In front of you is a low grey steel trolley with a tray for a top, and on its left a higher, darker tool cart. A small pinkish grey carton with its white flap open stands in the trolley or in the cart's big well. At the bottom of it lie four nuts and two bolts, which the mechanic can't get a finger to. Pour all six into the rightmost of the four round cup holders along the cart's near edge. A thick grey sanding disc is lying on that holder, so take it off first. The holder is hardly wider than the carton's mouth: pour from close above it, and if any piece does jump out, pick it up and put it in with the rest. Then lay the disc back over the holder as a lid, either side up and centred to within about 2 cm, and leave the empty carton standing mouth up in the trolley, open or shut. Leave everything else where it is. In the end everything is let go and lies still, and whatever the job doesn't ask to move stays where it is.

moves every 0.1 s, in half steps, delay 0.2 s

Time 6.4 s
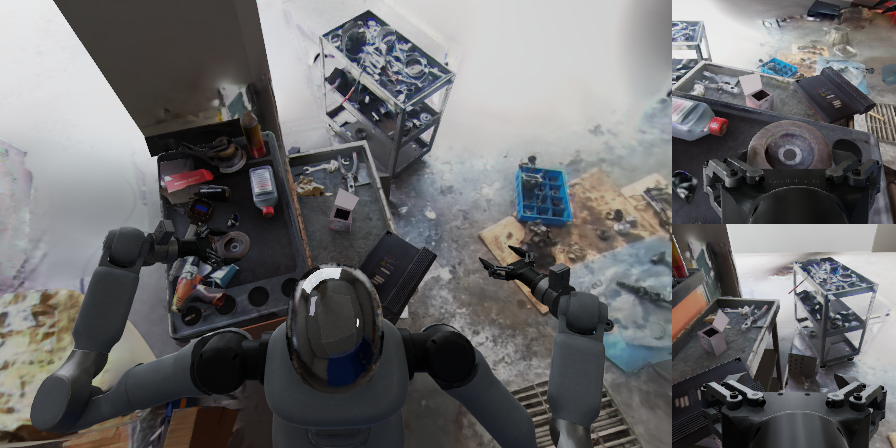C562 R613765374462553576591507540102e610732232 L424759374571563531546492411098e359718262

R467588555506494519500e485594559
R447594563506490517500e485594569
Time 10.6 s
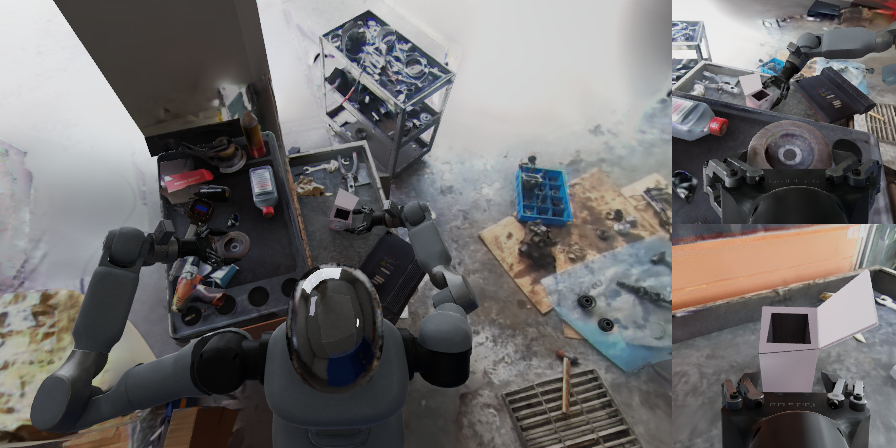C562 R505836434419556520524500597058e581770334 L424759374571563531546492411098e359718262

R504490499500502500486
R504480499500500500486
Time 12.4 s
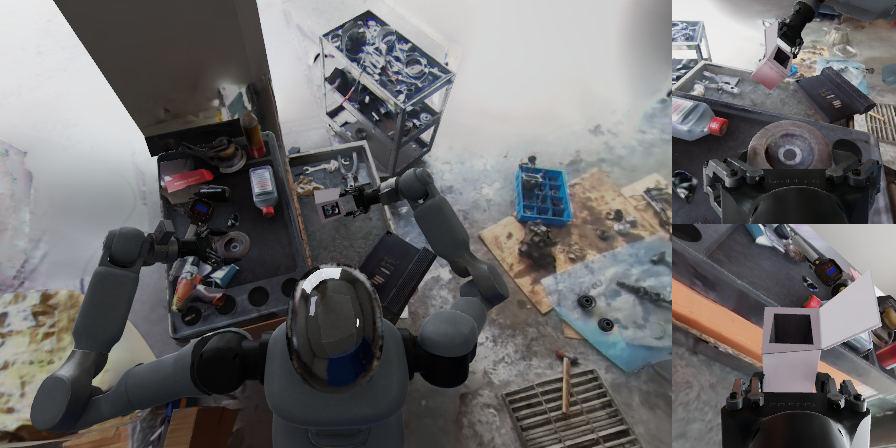C562 R493782420420559510466440572054e598757337 L424759374571563531546492411098e359718262

R456466449526478496490e516480509
R458472448525478494490
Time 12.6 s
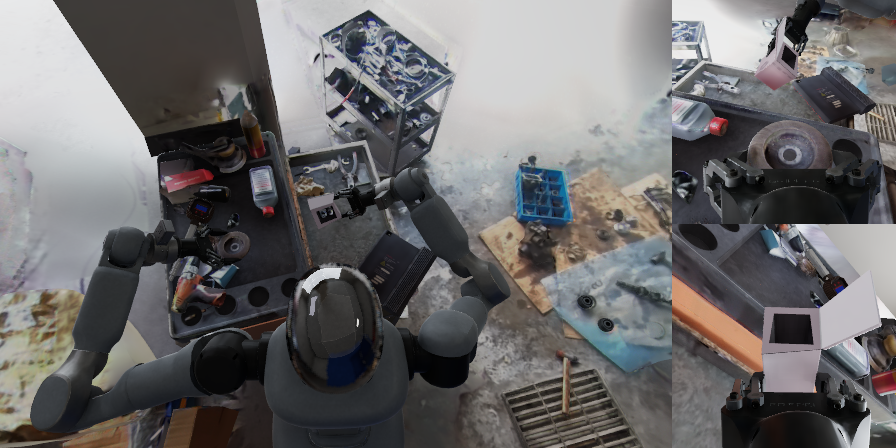C562 R489777415420559509458434563054e599756338 L424759374571563531546492411098e359718262

R455476447523478495490
R453478447524478497490
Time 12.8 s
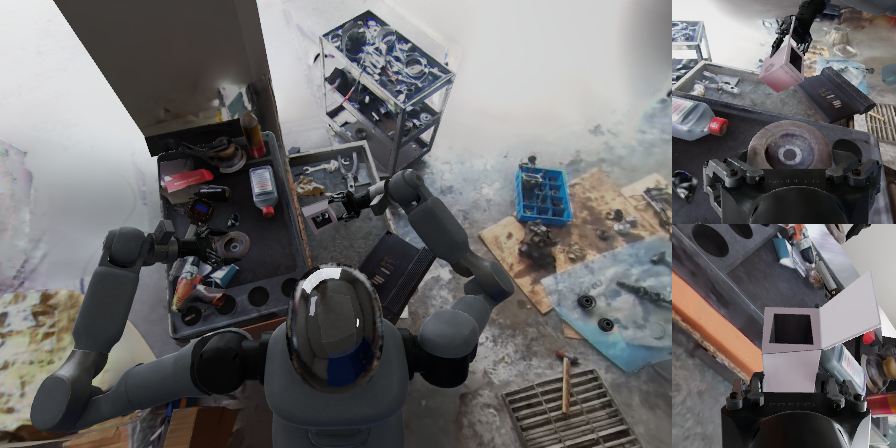C562 R485774410421560508452430553054e600755338 L424759374571563531546492411098e359718262

R451480445524478497490
R450482444524478497490
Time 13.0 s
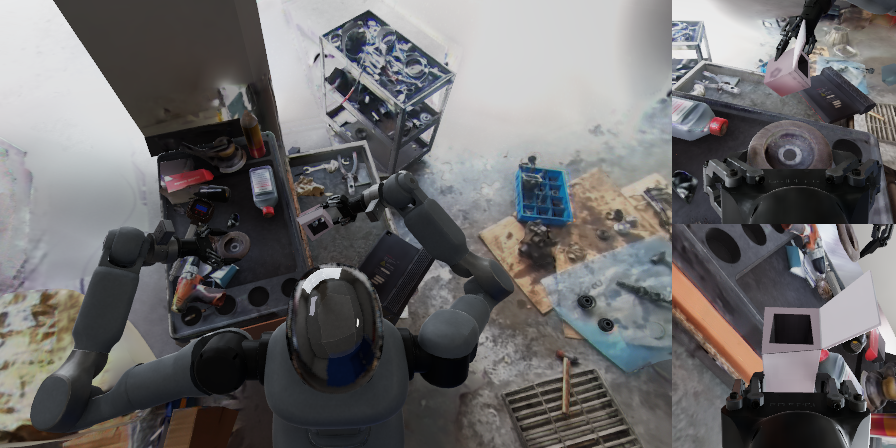C562 R480773404422562507446427541054e599754339 L424759374571563531546492411098e359718262

R450482444524478497490
R450484444524478497490
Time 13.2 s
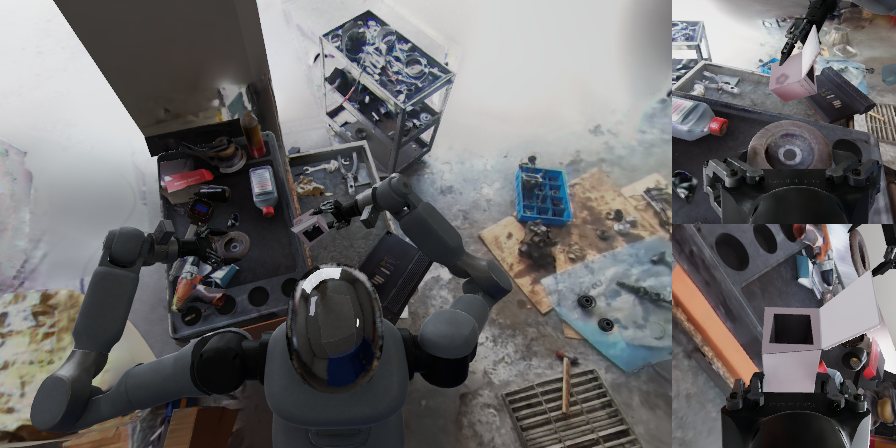C562 R476772398423563507441425531054e598755340 L424759374571563531546492411098e359718262

R448488442524476497490
R448490442524476499490
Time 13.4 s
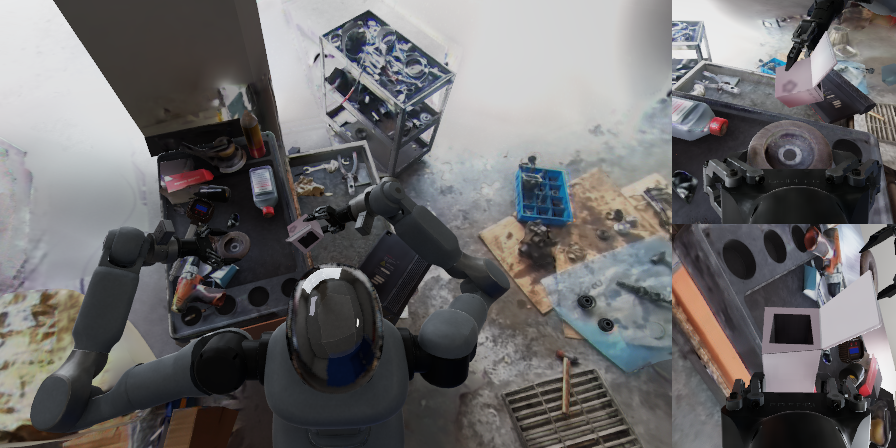C562 R471771393424564506438424520054e597755341 L424759374571563531546492411098e359718262

R450492444522478499490
R452496443522480497490
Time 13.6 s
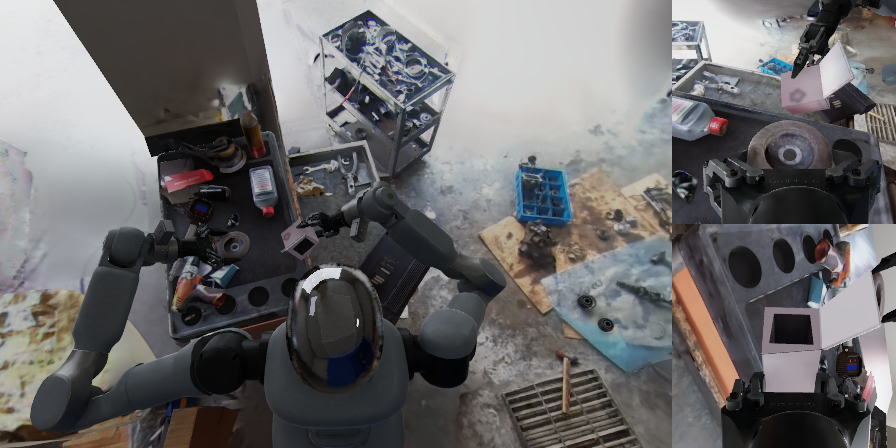C562 R467771388424565506435424508054e595756342 L424759374571563531546492411098e359718262

R452502443522480497490
R458502448518480498490e483498514
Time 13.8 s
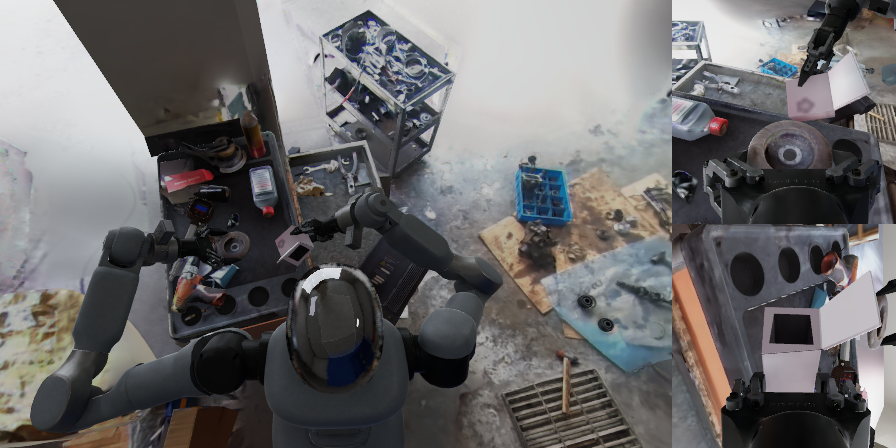C562 R462771383425566506434425498054e593756343 L424759374571563531546492411098e359718262

R471500463512486499490e490494512
R478500474510490498490
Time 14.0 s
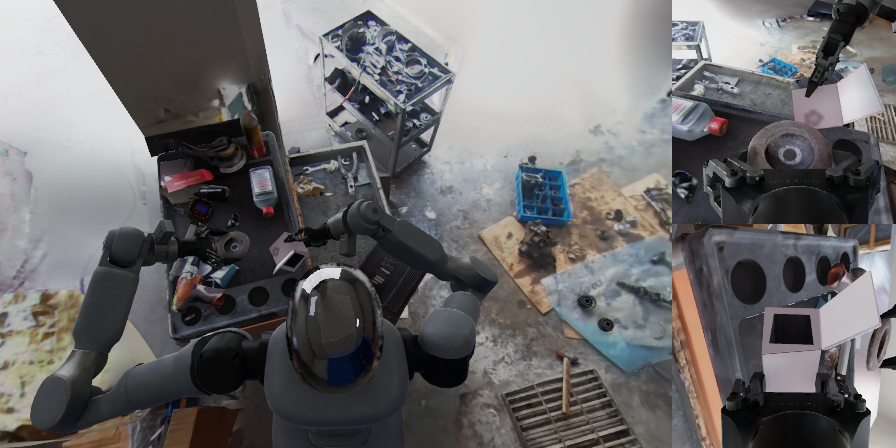C562 R459772379425566506433426490054e591757343 L424759374571563531546492411098e359718262

R478502476510490500490
R478502476510490500490
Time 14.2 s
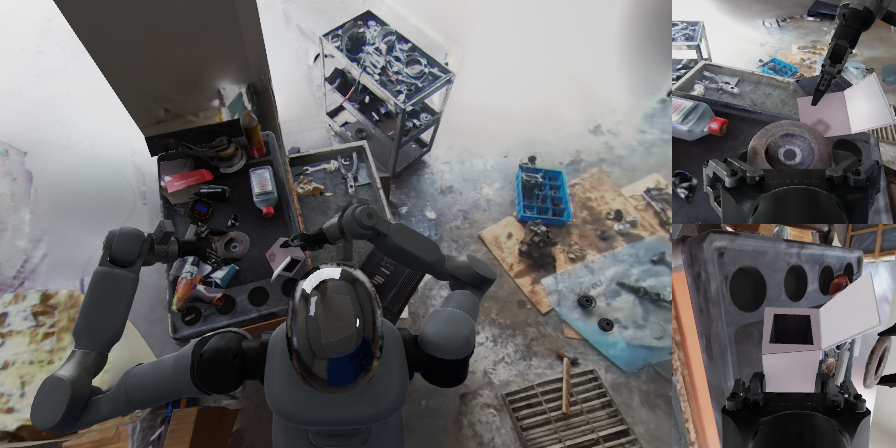C562 R457773376426567506433428483054e590756345 L424759374571563531546492411098e359718262

R483502479506492501490
R485502481504494501490
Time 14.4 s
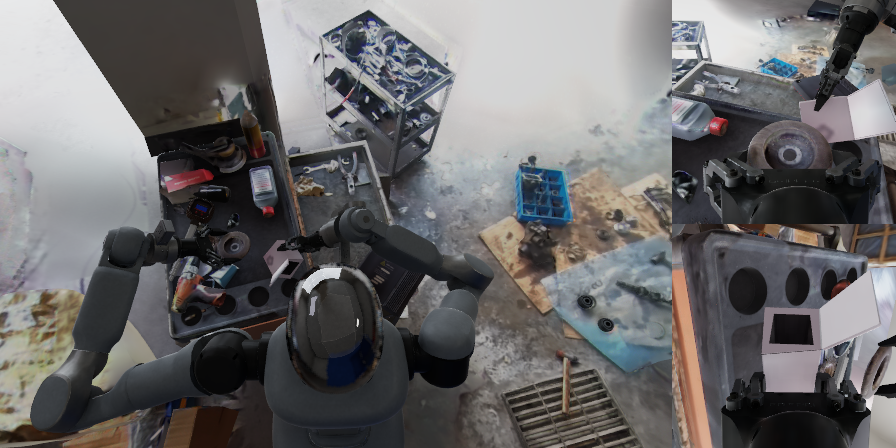C562 R455773374426567506433429479054e589756345 L424759374571563531546492411098e359718262

R491500488
R491498488502496500490e502488510
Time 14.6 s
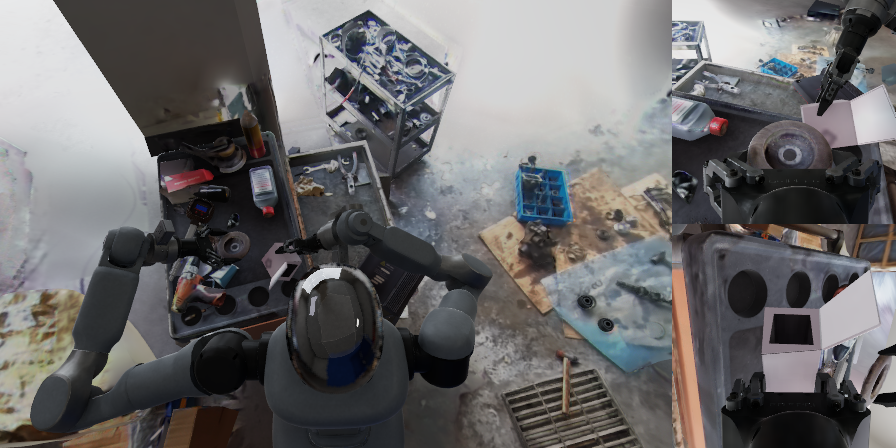C562 R454774373427568506433430476054e588757345 L424759374571563531546492411098e359718262

R489498488e503486512
R492498492502498502490
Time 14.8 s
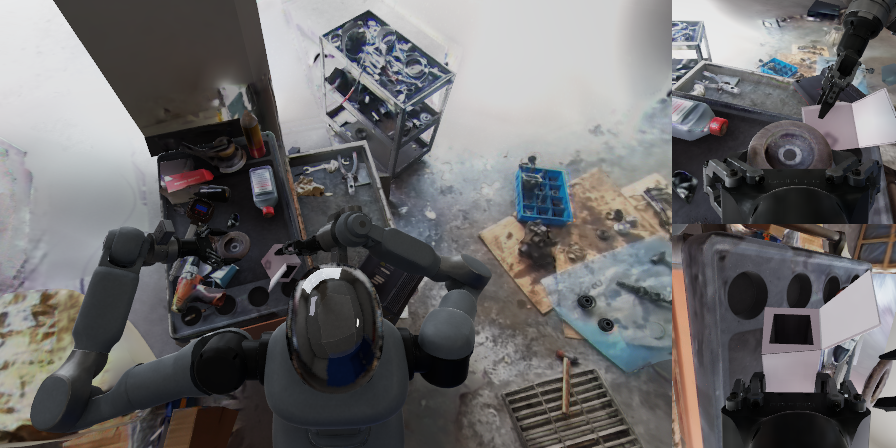C562 R453774372427568505433430475054e588757346 L424759374571563531546492411098e359718262

R492500492502498502490
R492500490502496502490
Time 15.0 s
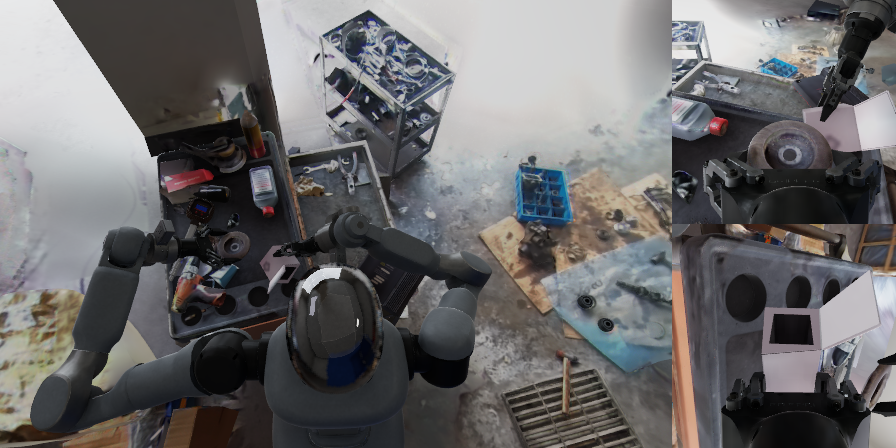C562 R452775371427568505433430473054e588756347 L424759374571563531546492411098e359718262

R493500489
R494498493
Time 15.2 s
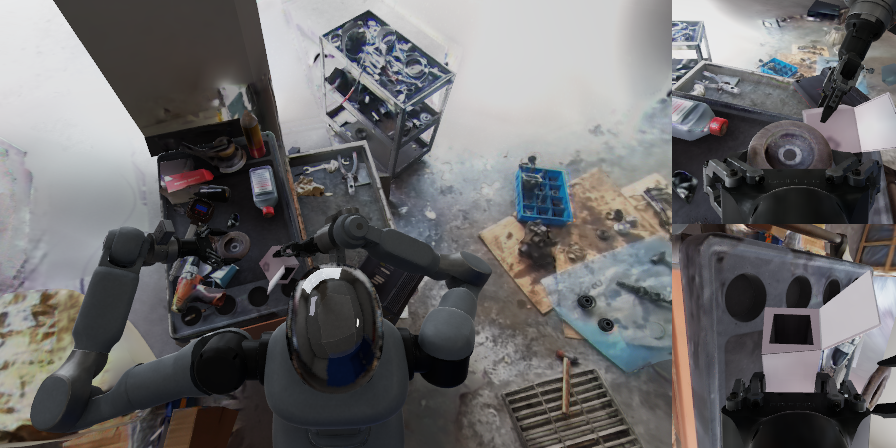C562 R452775370427568505434431472054e588756347 L424759374571563531546492411098e359718262

R495498495e501492506
R495496497e501492506
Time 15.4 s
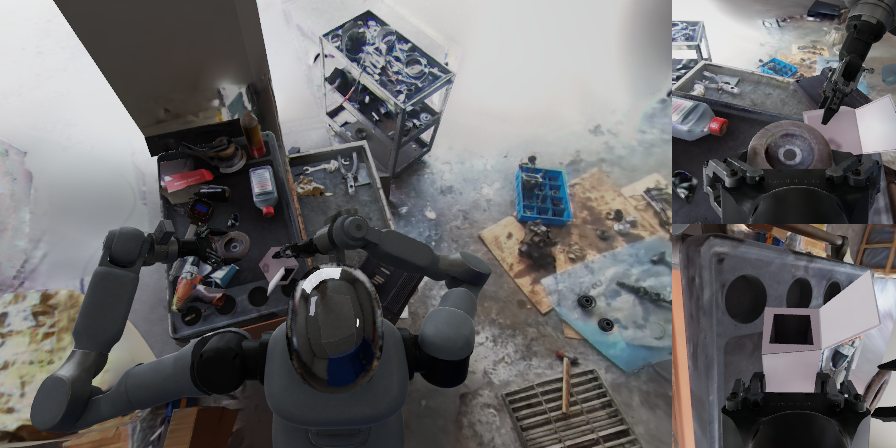C562 R452775370427568505434431472054e588756347 L424759374571563531546492411098e359718262

hold
hold
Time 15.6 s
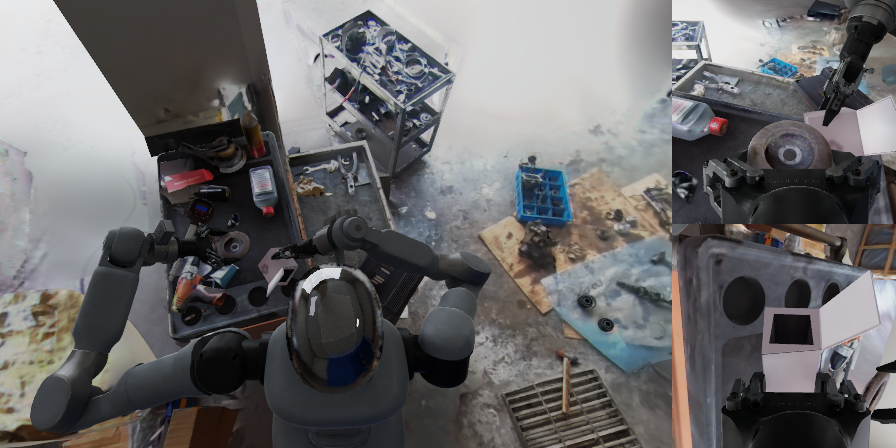C562 R451775369426568505434430471054e588755347 L424759374571563531546492411098e359718262

hold
hold
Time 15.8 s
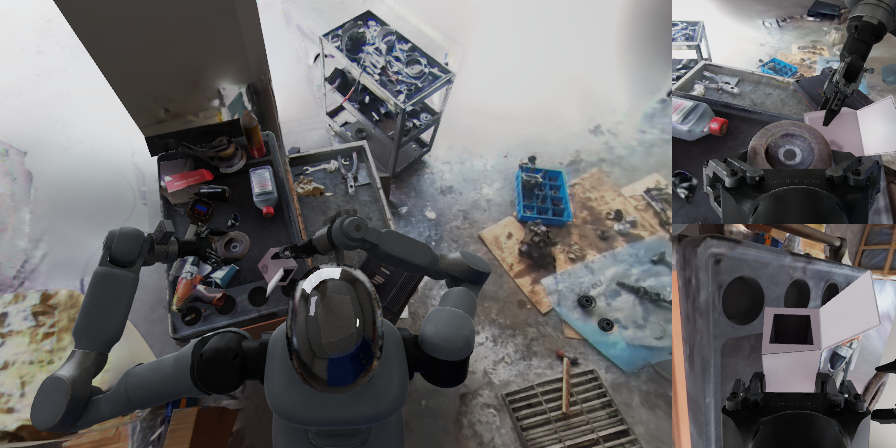C562 R451775369426567505434430471054e588755347 L424759374571563531546492411098e359718262

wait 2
R499500496504496501490
R499500494509494502490
R496502493517486502490
R495504489524480505490
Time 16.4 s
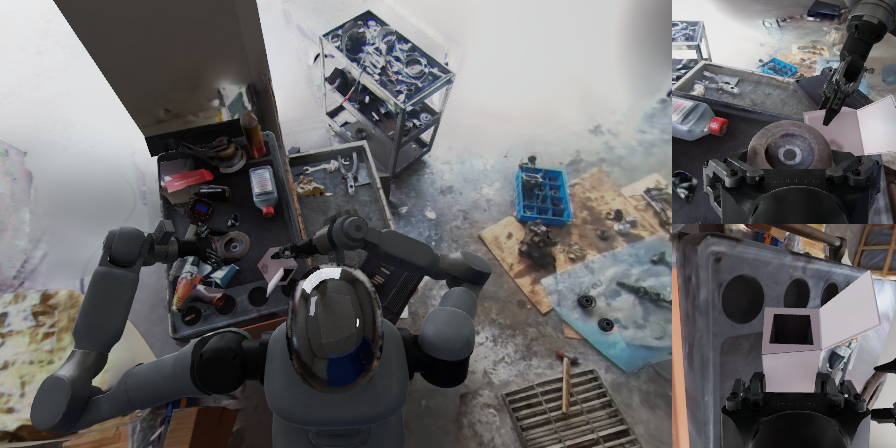C562 R451774370426567506436431468054e589755347 L424759374571563531546492411098e359718262

R495506487526478506490e527478500
R496508482526476506490e532468505
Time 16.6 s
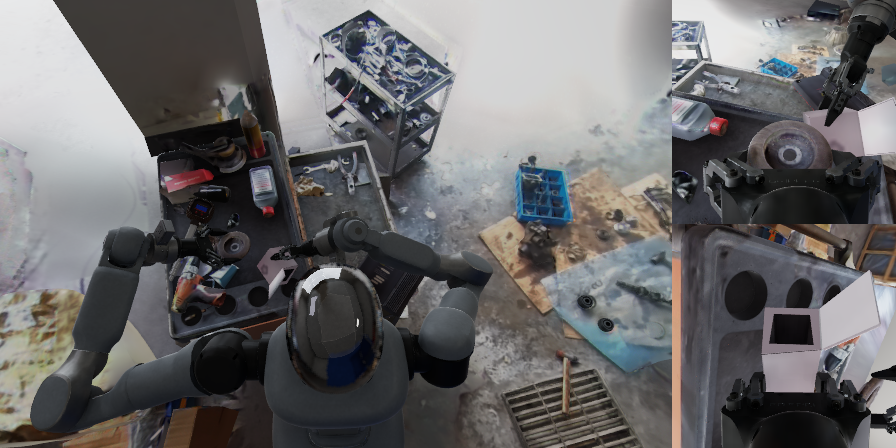C562 R450774369424564506440433457054e590754346 L424759374571563531546492411098e359718262

R498504484528476508490
R500502482529478510490
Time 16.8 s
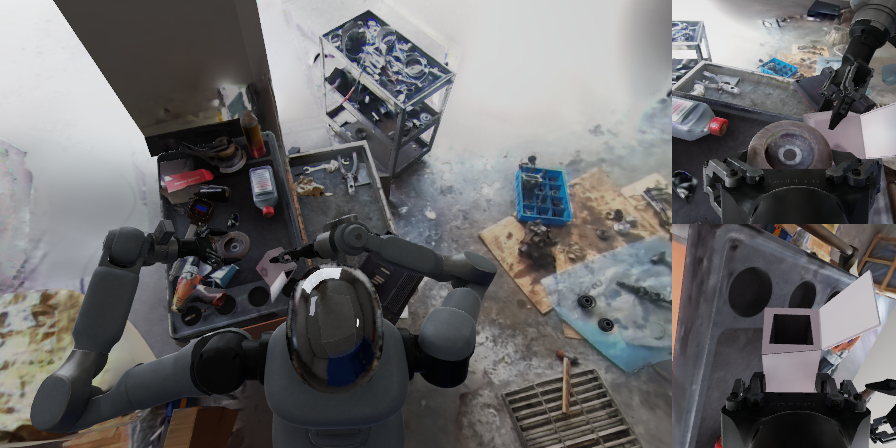C562 R449775367421561506446436446054e593753346 L424759374571563531546492411098e359718262

R501500477527480512490e539474491
R501498475526482515490e544460496
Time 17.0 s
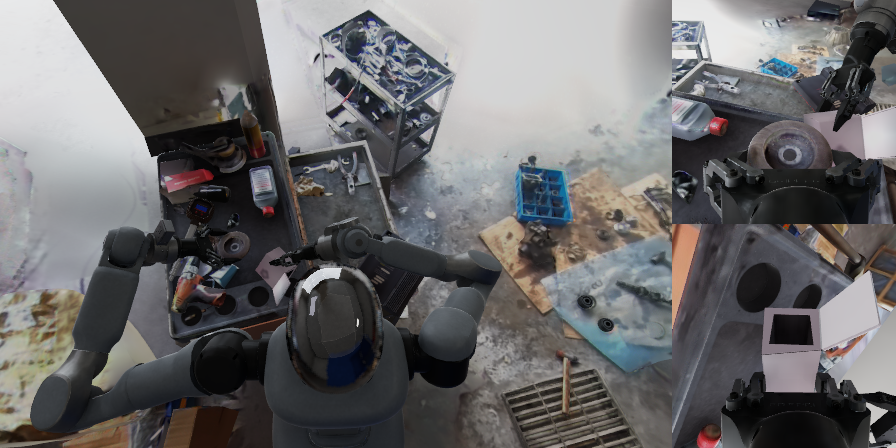C562 R449774367418558506453441434054e596751345 L424759374571563531546492411098e359718262

R506498480526484515490
R505498478526484515490
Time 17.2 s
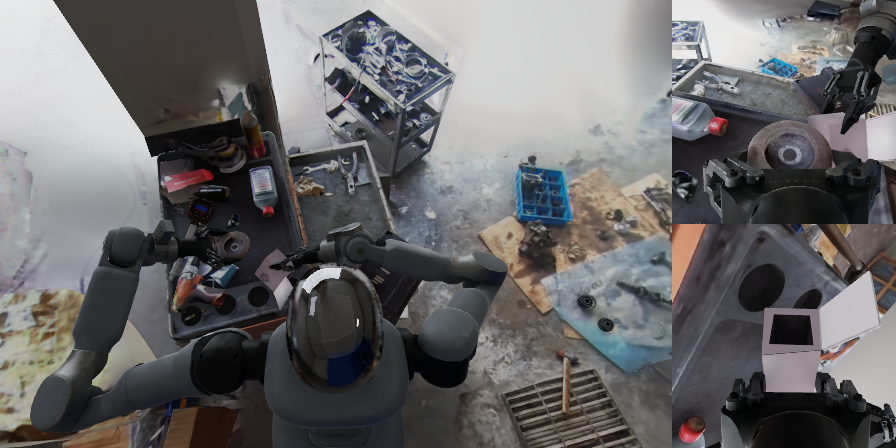C562 R449774364415552506461445426054e600748344 L424759374571563531546492411098e359718262

R506498480522488517490
R508498480521490520490e537484475
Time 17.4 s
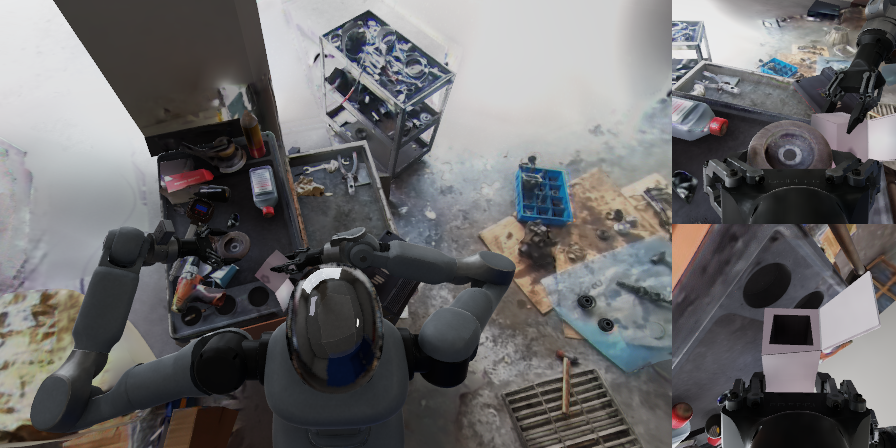C562 R449773363412548506467449420054e603747343 L424759374571563531546492411098e359718262

R512502481519492520490e537484473
R512504481521492520490
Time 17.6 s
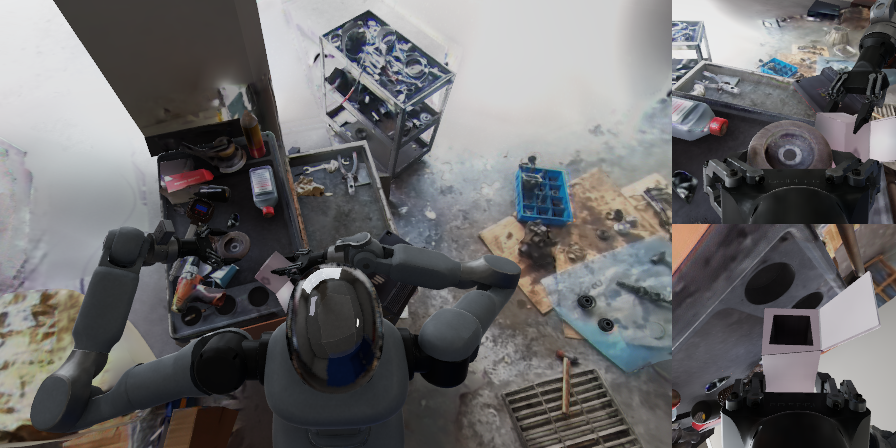C562 R450772361409541506474454415054e606746340 L424759374571563531546492411098e359718262

R513504483519494520490
R514506482517494521490
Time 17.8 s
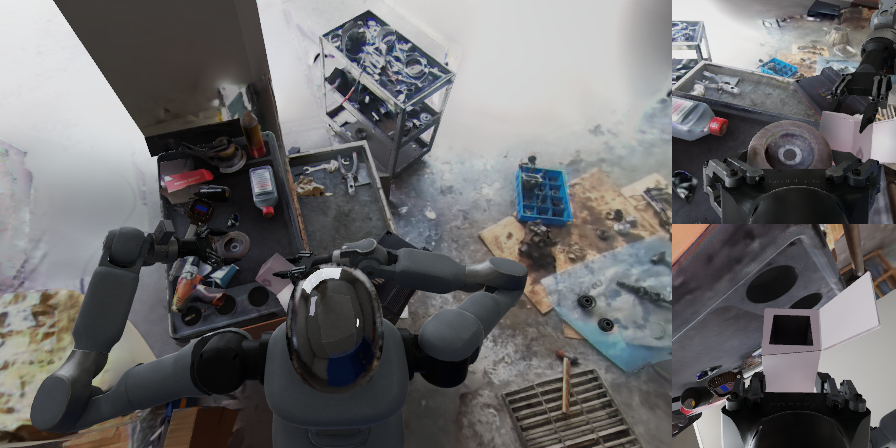C562 R451771359405531506482462410054e610745337 L424759374571563531546492411098e359718262

R517506486517496523490
R518508488515498523490
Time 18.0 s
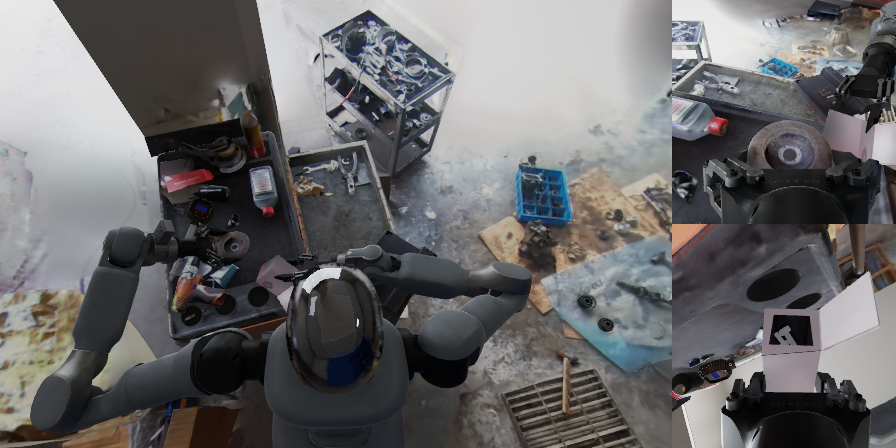C562 R452771357403522506487467407054e613745333 L424759374571563531546492411098e359718262

R518506488514498524490
R516504490513500522490
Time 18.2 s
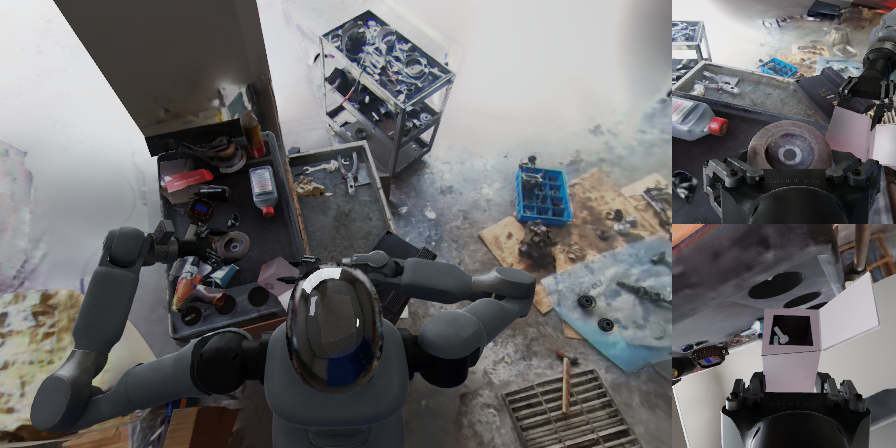C562 R454770356401513506491472404054e615746330 L424759374571563531546492411098e359718262

R511508493507500513490
R509506494505500511490
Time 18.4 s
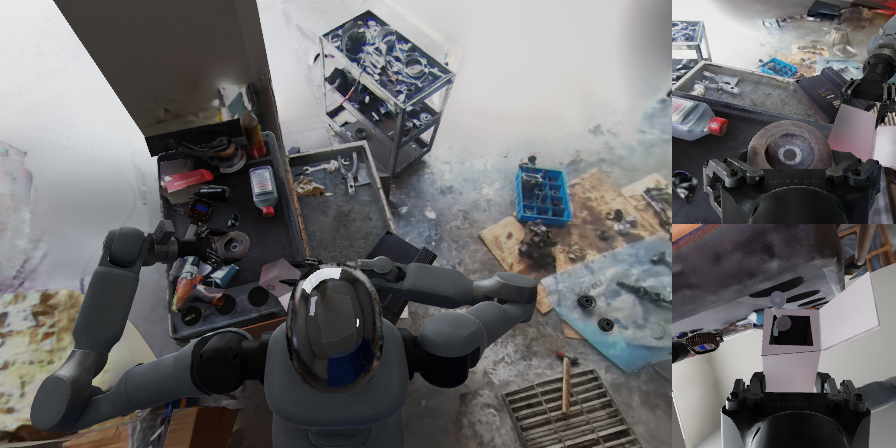C562 R455770355400504506494477403054e616747327 L424759374571563531546492411098e359718262

R509498496507500513490
R509502496505500513490
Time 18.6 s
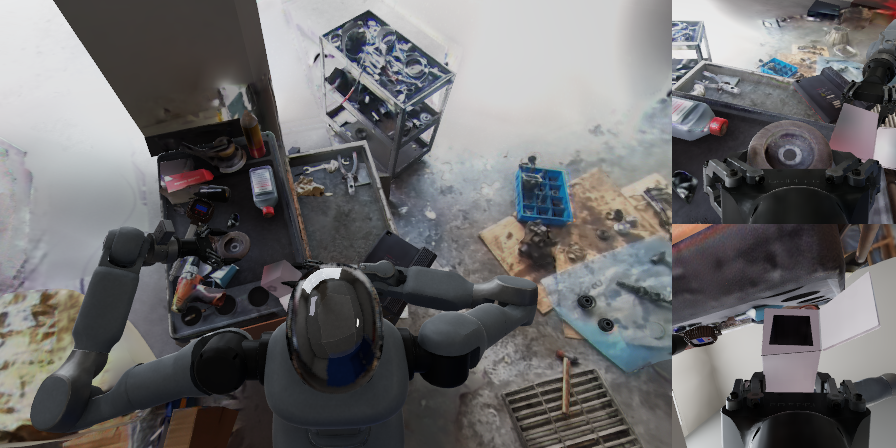C562 R456770355400501505495478403054e616747326 L424759374571563531546492411098e359718262

R509502496505502511490
R505504497503502505490
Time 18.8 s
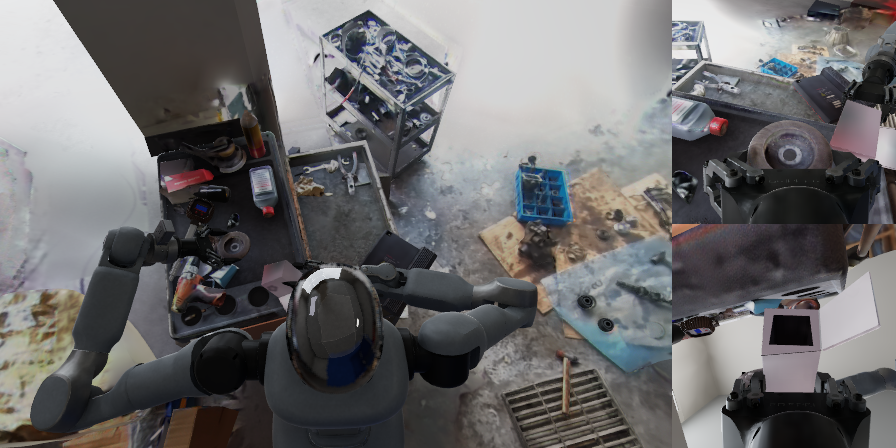C562 R457769354400494505496481402054e616748325 L424759374571563531546492411098e359718262

R505500495502500508490
R508498498505500511490
